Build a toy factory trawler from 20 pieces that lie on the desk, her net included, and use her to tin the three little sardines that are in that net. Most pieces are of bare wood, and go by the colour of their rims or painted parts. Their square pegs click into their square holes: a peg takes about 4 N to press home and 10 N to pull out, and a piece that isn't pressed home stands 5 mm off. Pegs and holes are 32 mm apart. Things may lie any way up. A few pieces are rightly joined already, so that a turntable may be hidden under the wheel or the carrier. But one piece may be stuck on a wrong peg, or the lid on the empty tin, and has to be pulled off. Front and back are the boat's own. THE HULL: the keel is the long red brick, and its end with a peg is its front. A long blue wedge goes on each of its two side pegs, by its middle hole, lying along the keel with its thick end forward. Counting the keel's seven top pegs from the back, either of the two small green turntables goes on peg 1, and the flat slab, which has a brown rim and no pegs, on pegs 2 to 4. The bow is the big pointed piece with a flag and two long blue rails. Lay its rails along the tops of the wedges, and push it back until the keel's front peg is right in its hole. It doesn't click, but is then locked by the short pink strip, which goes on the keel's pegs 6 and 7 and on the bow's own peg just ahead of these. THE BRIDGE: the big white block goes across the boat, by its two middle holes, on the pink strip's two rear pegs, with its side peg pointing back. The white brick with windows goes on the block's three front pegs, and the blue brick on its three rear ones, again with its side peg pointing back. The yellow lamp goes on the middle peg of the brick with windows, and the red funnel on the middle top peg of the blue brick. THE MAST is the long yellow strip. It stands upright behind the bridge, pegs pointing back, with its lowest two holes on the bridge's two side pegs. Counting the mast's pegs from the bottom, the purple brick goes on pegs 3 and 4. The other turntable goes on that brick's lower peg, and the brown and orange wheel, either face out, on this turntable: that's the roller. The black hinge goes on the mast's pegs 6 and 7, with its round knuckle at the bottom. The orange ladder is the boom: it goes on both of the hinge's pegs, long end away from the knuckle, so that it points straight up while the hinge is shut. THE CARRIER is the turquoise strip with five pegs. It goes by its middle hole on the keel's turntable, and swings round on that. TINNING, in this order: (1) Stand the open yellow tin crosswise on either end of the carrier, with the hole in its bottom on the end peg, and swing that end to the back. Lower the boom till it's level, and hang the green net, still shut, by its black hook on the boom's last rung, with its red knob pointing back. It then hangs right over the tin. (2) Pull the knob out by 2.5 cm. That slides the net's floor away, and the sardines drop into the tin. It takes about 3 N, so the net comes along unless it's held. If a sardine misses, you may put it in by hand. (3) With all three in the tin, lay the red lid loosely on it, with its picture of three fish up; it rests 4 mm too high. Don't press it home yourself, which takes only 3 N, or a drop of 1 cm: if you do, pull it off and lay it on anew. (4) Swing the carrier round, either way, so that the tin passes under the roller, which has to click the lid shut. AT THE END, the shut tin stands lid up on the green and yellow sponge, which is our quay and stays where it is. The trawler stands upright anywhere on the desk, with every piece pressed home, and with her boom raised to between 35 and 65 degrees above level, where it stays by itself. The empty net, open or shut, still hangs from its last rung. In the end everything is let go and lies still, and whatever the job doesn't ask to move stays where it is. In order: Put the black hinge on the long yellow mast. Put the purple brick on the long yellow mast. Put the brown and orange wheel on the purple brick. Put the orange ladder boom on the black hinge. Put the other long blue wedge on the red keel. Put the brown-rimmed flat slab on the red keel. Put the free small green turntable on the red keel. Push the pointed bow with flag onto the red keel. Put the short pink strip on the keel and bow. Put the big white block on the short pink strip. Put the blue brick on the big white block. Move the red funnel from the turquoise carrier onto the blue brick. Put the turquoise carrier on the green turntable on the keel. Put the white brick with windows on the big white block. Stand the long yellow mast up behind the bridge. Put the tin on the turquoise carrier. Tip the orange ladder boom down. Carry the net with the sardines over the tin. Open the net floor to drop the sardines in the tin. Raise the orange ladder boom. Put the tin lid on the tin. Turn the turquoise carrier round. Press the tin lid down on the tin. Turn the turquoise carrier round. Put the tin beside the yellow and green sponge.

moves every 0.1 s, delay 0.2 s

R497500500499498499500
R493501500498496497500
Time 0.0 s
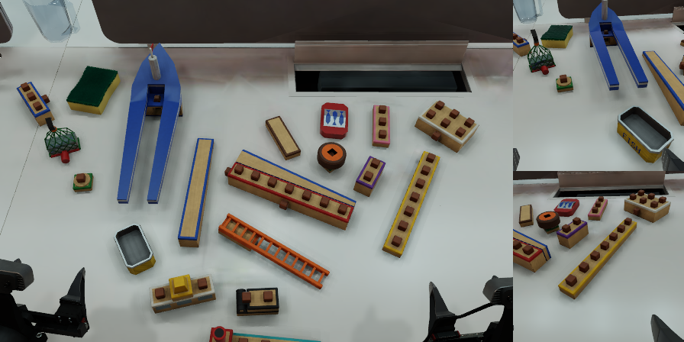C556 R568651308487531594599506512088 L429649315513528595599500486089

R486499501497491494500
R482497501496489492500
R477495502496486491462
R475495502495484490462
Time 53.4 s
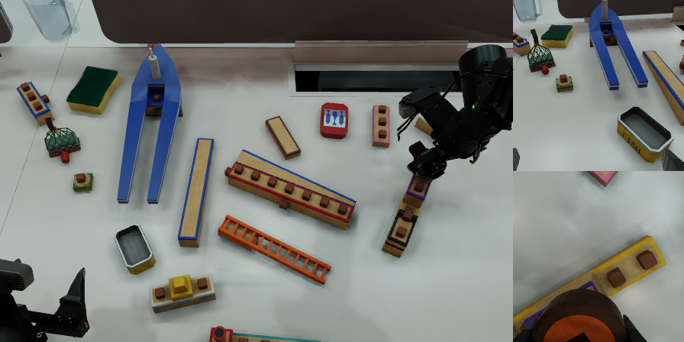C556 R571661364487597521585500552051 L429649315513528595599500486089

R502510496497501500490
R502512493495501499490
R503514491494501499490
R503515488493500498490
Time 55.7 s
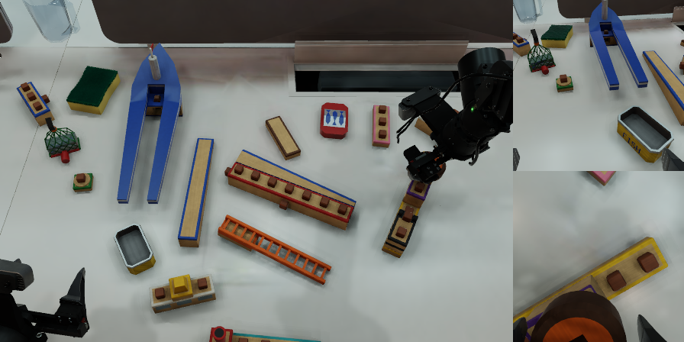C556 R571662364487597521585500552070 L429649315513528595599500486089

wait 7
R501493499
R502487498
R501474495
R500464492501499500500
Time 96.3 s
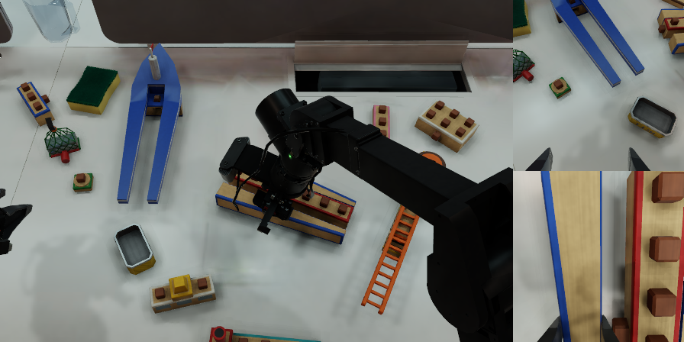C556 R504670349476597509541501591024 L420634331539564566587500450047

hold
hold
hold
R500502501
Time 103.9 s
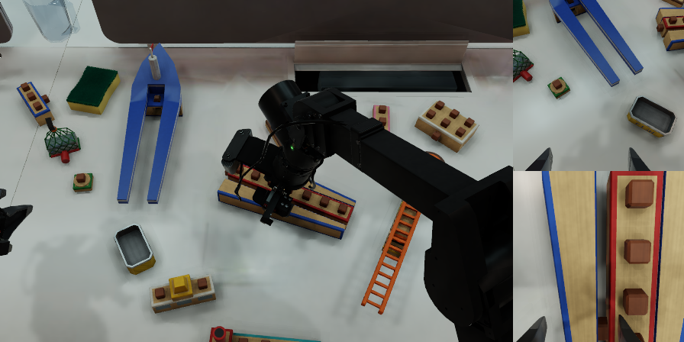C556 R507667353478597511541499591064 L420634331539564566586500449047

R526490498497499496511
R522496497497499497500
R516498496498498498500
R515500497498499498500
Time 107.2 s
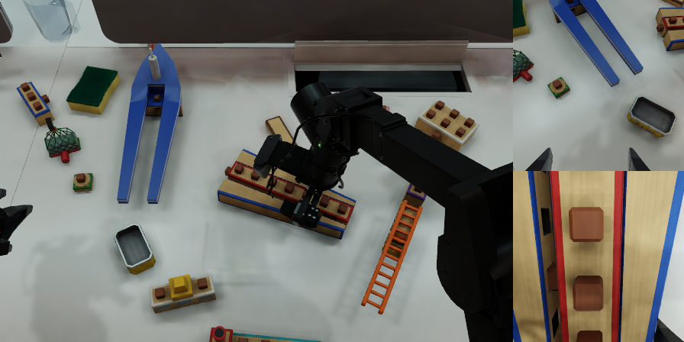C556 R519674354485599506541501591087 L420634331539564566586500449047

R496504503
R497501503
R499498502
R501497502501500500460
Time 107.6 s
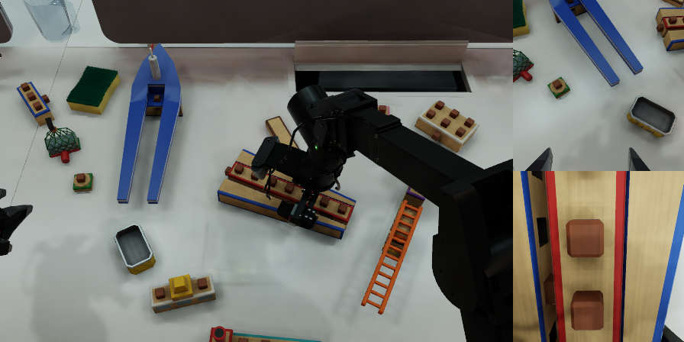C556 R518676355485599506541501591087 L420634331539564566586500449047

R501498502501500500460
R500498501501500500460
R500498501501500501460
R500498501501500500460
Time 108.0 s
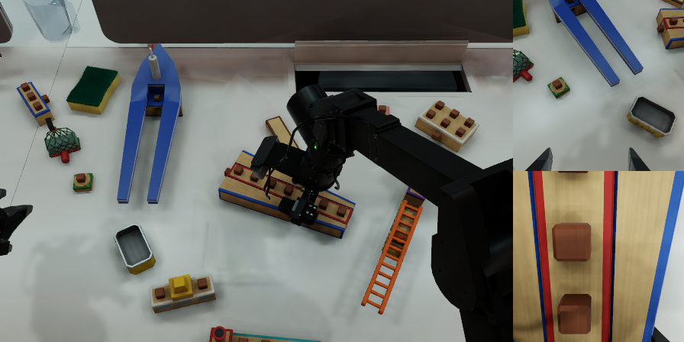C556 R518676355485599507541500591073 L420634331539564566586500449047

R500498501501500500460
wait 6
R498497499500502500490
R496496498500505501490
R493495496500508501490
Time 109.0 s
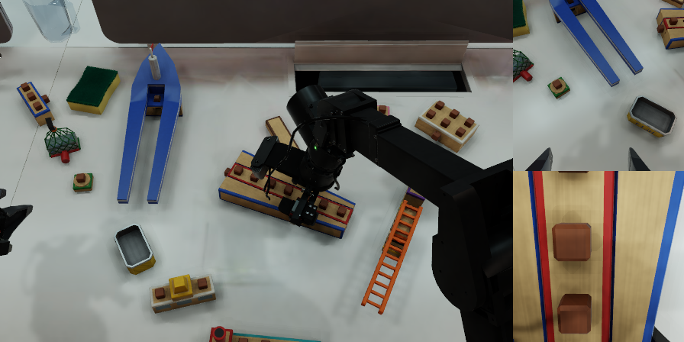C556 R518676355485599507542500591074 L420634331539564566586500449047

R490494495501510501490
R489494495501512501490
R489494496501512501490
R489494497501512501490
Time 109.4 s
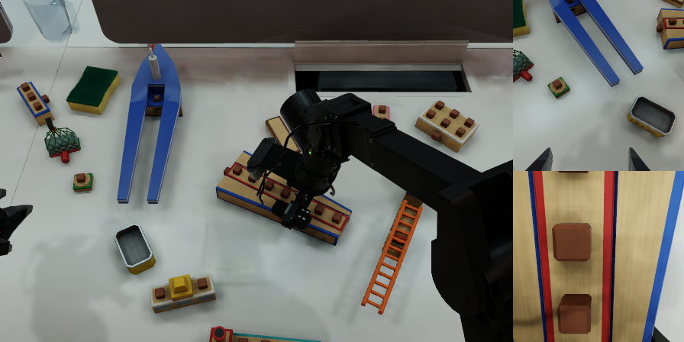C556 R516675352486599508552501586074 L420634331539564566586500449047

R489494497502512501490
R489495497502512502490
R489494498502512502490
R489495498502512502490
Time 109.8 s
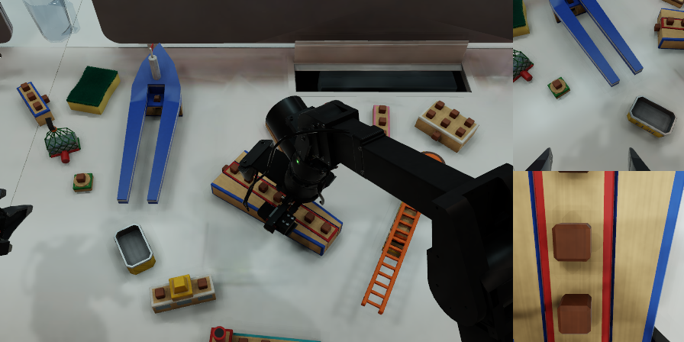C556 R513675350488599509562500579074 L420634331539564566586500449047

R489495498502512501490
R489495498502512502490
R489495498502512502490
R489496498502512501490
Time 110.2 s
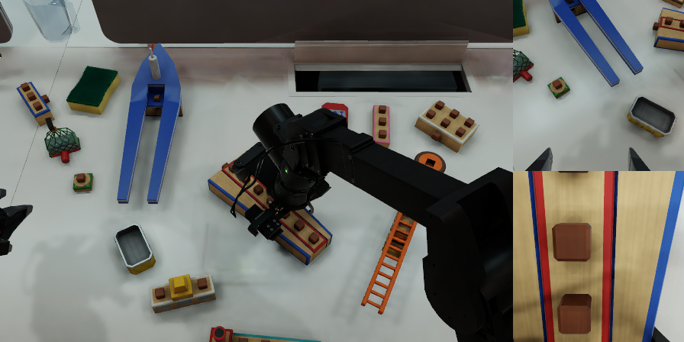C556 R509675347489599511573501568074 L420634331539564566586500449047

R490496499502512501490
R493496500502508501490
R494497501502507501490
R494497501502508501490
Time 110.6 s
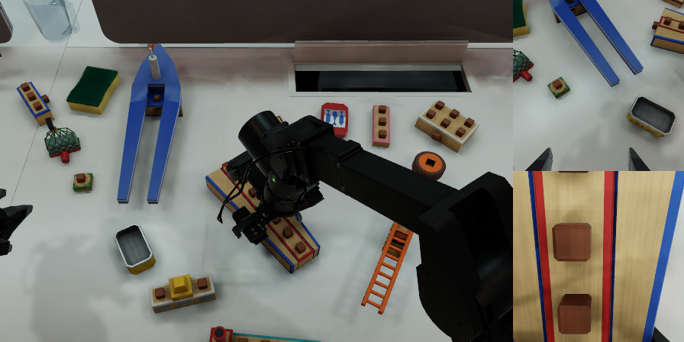C556 R506675345490599512581501559074 L420634331539564566586500449047

R494498500502508501490
R494499501502507501490
R495500501502507500490
R497499502502505500490
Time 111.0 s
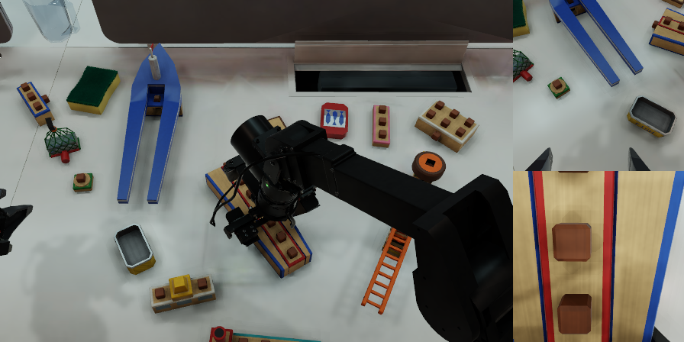C556 R504676344491599513585501552074 L420634331539564566586500449047

R498499503
R499499503
R500499504
R500499504
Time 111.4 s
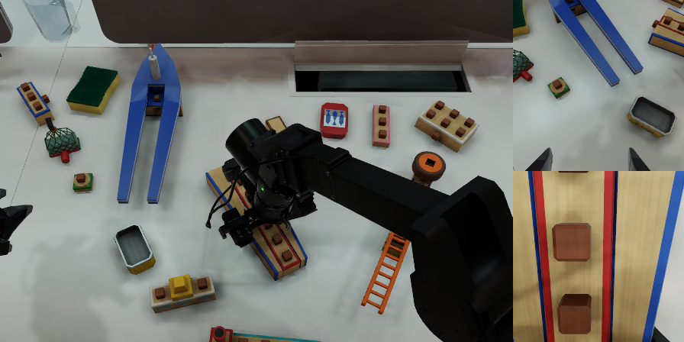C556 R503676343491599514588501548074 L420634331539564566586500449047

R500498504
R500499504
R500499503
R500499503
R500499504
R500499504
R500498503
R500499503
R500499504
R500498504
R500499503
R500498504
R500499504
R500499503
R500498504
R500499504
R500499503
R500499503
R500498504
R500499504
R500499503
R500498504
R500498504
R500499503
R500499503501500500515
R500499504501500500515
R500498504501500500513
R500499503
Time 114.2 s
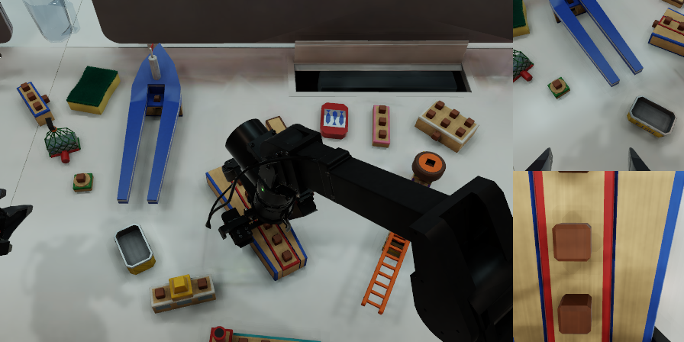C556 R503676343491599514588501548080 L420634331539564566586500449047

R501500502
R501500502
R501500502
R501500502
R501500502
R501500502
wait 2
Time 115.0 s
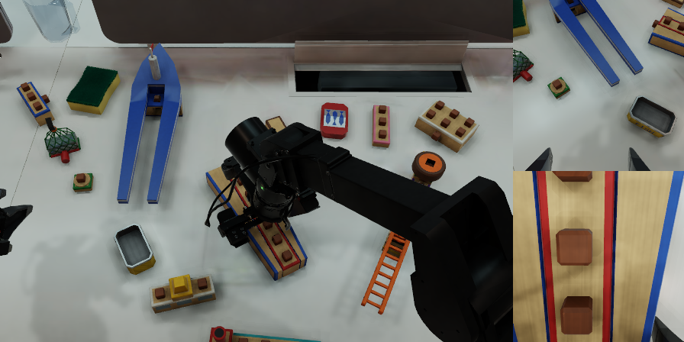C556 R502675344491598515588501548087 L420634331539564566586500449047

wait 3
R501493499
R501485498
R503471498501500501500
R505459498503500502500
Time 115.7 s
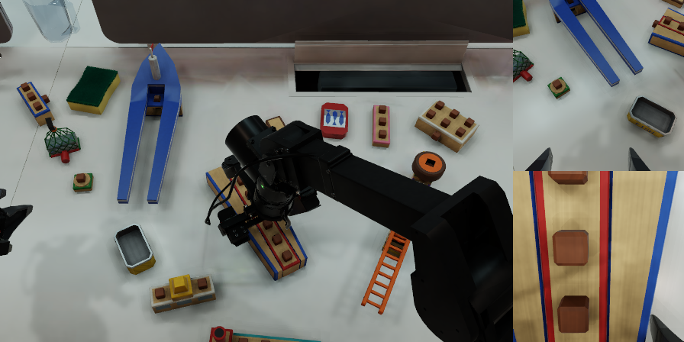C556 R503674344492599515588500548087 L420634331539564566586500449047

R510458514510501505464
R516466528515502507464
R517480538518503508477
R515488540518502508494
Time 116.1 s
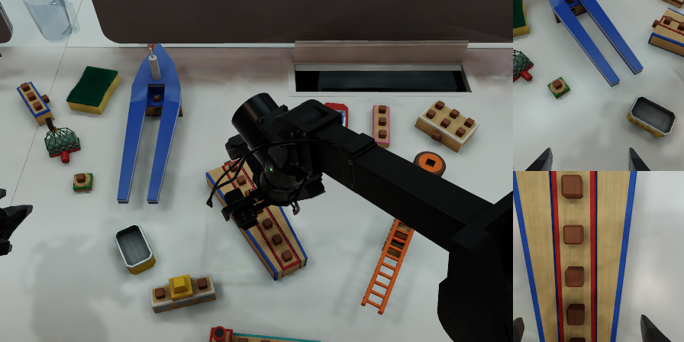C556 R505662346488597522588500547066 L420634331539564566586500449047

R507492530514501507500
R505494530514500507500
R506496534515501508500
R506497533514501508500
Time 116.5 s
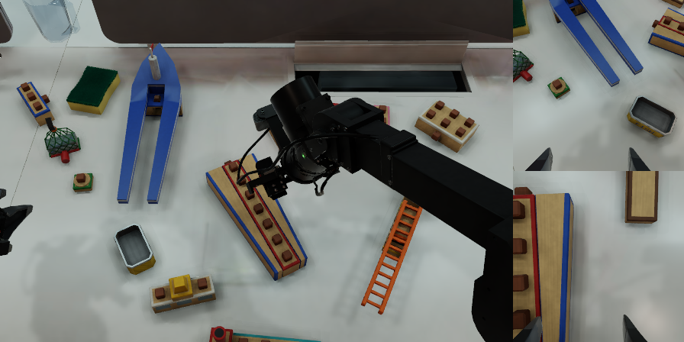C556 R512659359482589541590499543051 L420634331539564566586500449047

R505498534514501508500
R502502535514500507500
R501505534513500507500
R500506529510499505500
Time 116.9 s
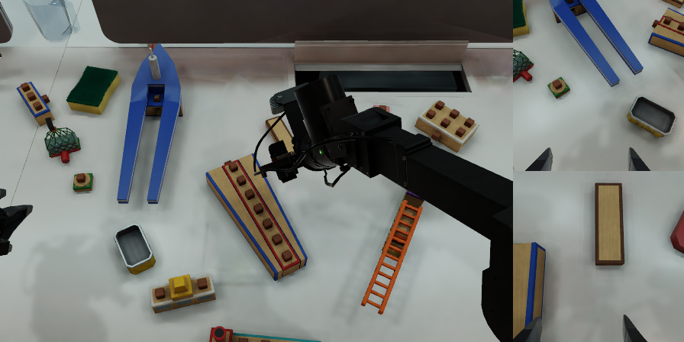C556 R516660370477581554591499541051 L420634331539564566586500449047

R497503524508499504500
R495502519507498504500
R495499516506499504500
R497498514505499503500
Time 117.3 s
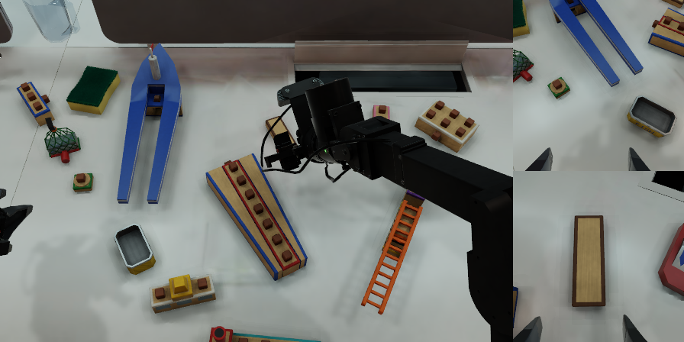C556 R517664379474574562592499540051 L420634331539564566586500449047

R496499510503499502500
R495500508502499502500
R494502508
R495502508
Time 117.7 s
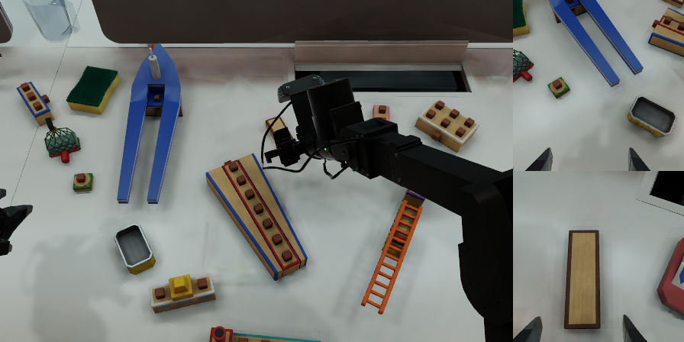C556 R517665383472572564591499540051 L420634331539564566586500449047

R496500504
R497497500501500501500
R497496500
R497497500
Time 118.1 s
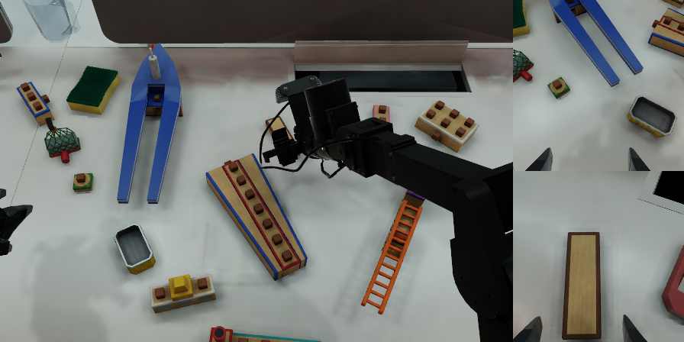C556 R516667385472572564591500541051 L420634331539564566586500449047

R497496500
R498496500
R498497500
R498497500
R498496500
R498496500
R498497500
R498497500
R498496500
R498496501
R498496501
R498496500
R498496501
R498496501
R498496500
R498496501
R498496501
R498496501
R498496501
R498496501
R498496501
R498497500
R498497501
R499497500
R499497500
R499498500
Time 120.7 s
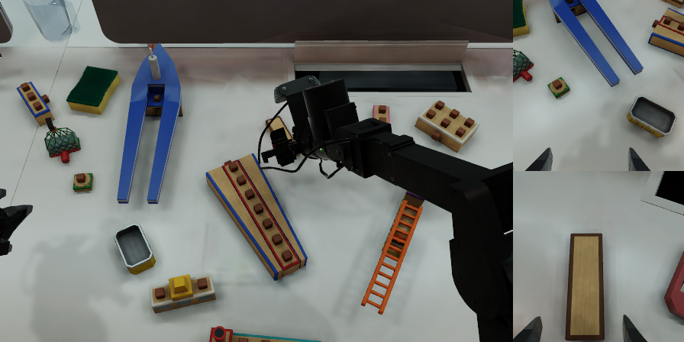C556 R515667384472572564591500541051 L420634331539564566586500449047

R500498500
R500498501
R500498501
R498502504
R496507508
R495513513
R495517513
R495515512501500500500
R497508508
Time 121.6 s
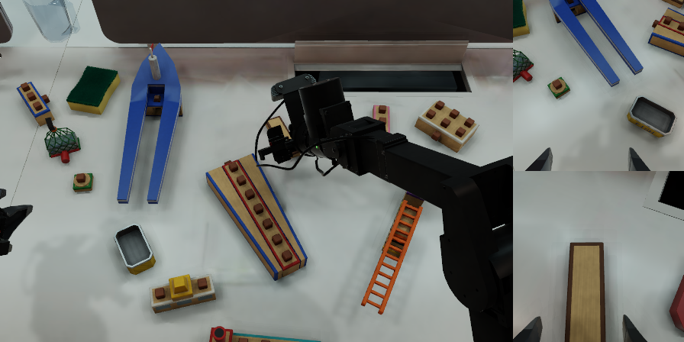C556 R513670388472571564591500541051 L420634331539564566586500449047

R497507507
R497506508
R498508507
R498508506
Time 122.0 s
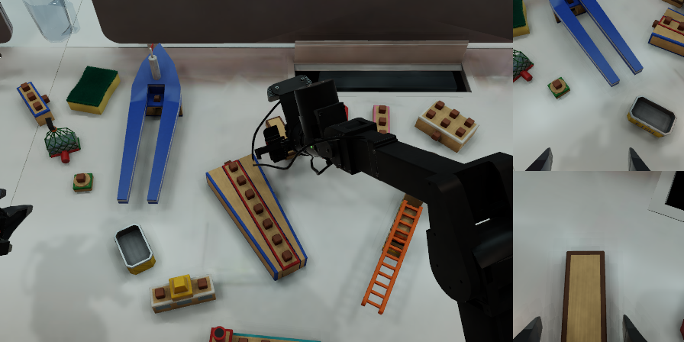C556 R512672391471570565591500541051 L420634331539564566586500449047

R499506505
R499506504
R499508504
R499507503
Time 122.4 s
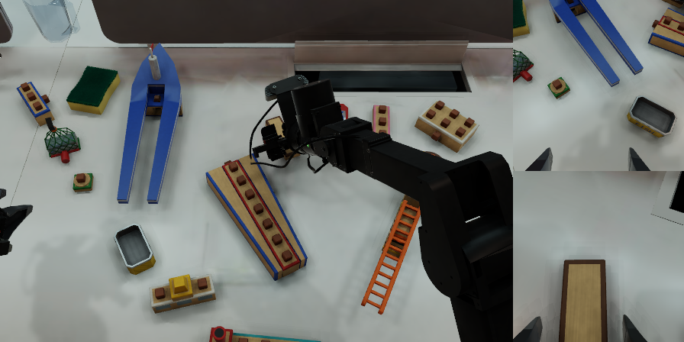C556 R511674393471570565591500541051 L420634331539564566586500449047

R500505501
R501502499
R501502499
R501502499
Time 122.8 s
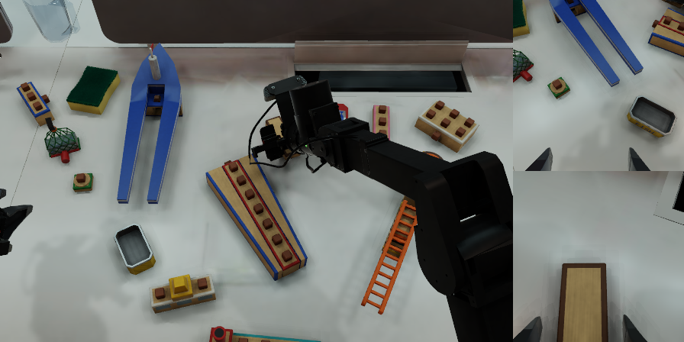C556 R511675394471570565591500541051 L420634331539564566586500449047

R501502499
R501502499
R501502499
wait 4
R500500500500500500460
R500500500500500500460
R500500500500500500462
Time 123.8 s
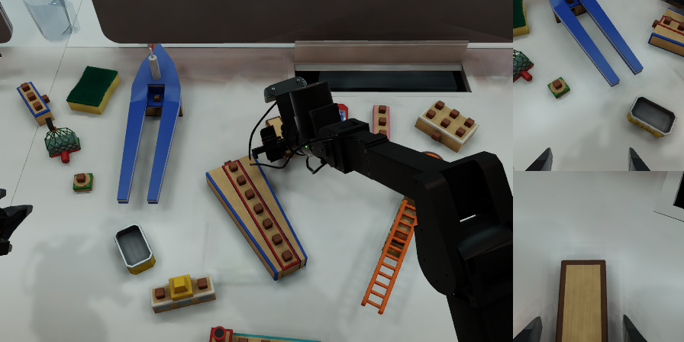C556 R511676393472571565591499541045 L420634331539564566586500449047

R500500501500500500470
R500500500500500500470
R500500500500500500470
hold
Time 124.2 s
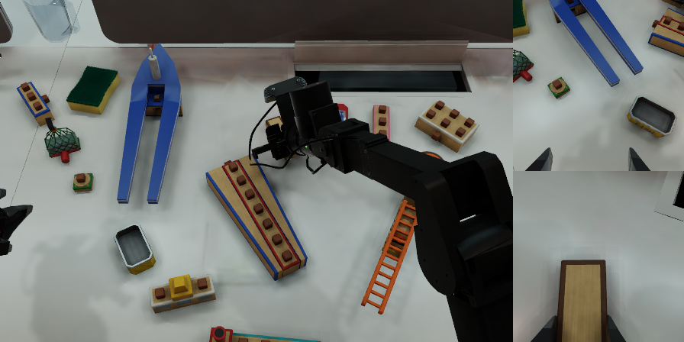C556 R511676393472571565591499540031 L420634331539564566586500449047

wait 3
R500492500
R500485500
R499472491
R497460483501499500490
R494463474
R494474468500498500490
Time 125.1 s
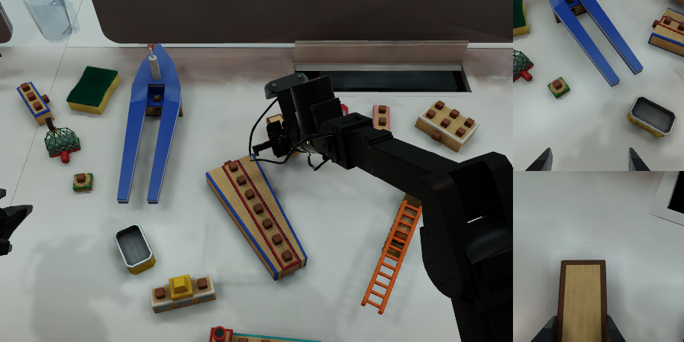C556 R511668390472571565591499541031 L420634331539564566586500449047

R495483465
R497488478
R496487478501499501490
R497489472
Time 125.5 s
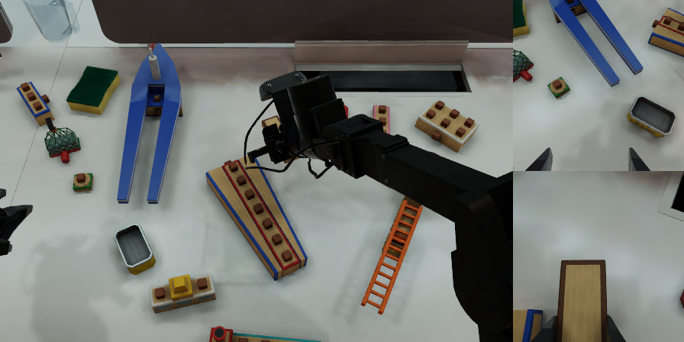C556 R509660380471571564590499543031 L420634331539564566586500449047

R494486465
R494487478501499501490
R495490478
R497494471500499501490
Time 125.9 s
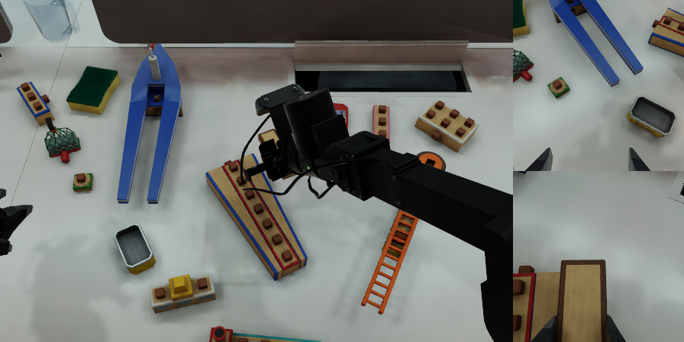C556 R507656369469571563589499545031 L420634331539564566586500449047

R494493463
R494493477
R495497478501500501490
R496502474
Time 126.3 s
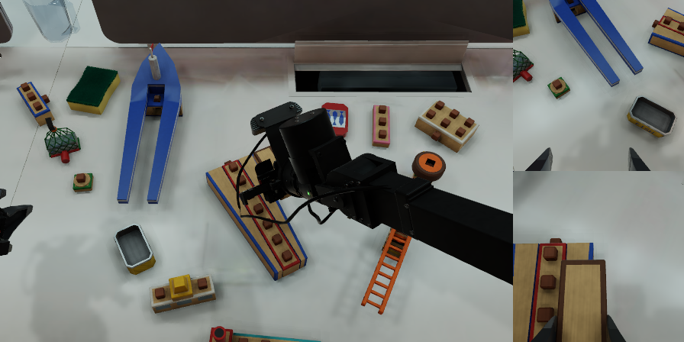C556 R506654357468571562589499546031 L420634331539564566586500449047

R494502470501499500490
R495500480
R498504488
R499508492
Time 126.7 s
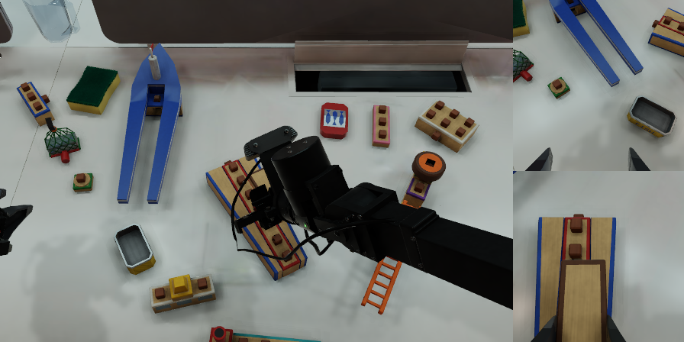C556 R504655347467572562588499548031 L420634331539564566586500449047

R498510492501501502490
R497507494
R498503497
R498502500
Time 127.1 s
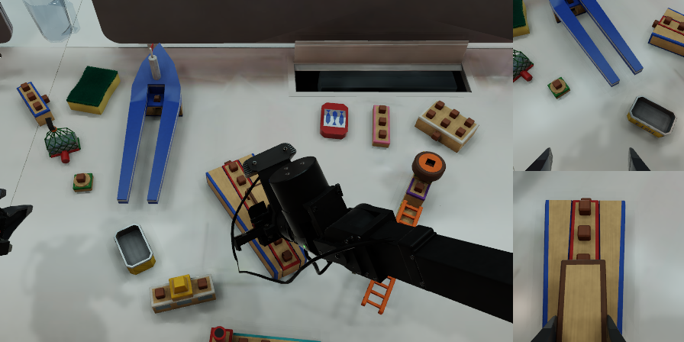C556 R503659343467571562588499547031 L420634331539564566586500449047

R500504502
R499506502
R500509501
R500507501
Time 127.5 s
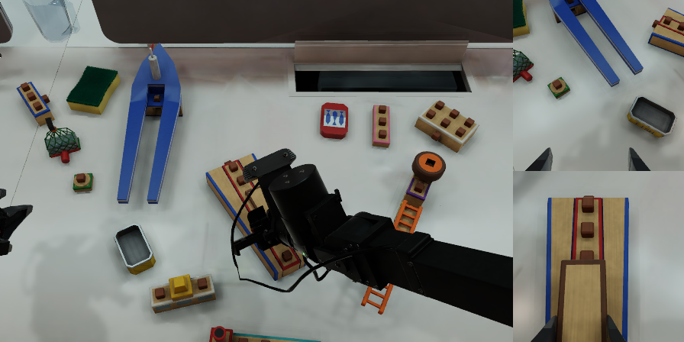C556 R503660343466570563588500547031 L420634331539564566586500449047

R500504501
R501503501500499499490
R501504501
R501504501
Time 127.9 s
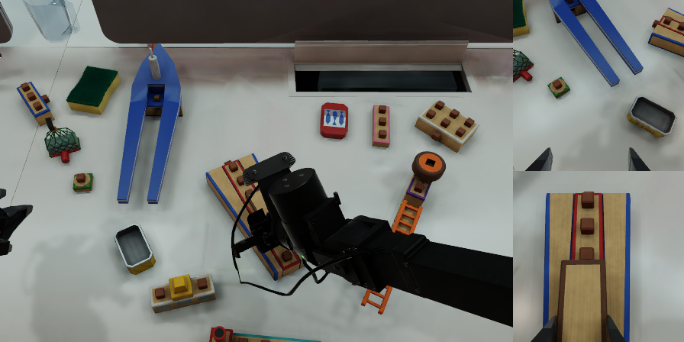C556 R503662343466570563588500547031 L420634331539564566586500449047

R500503500
R499502500
R499502500
R499502500
R499502500
R499502500
hold
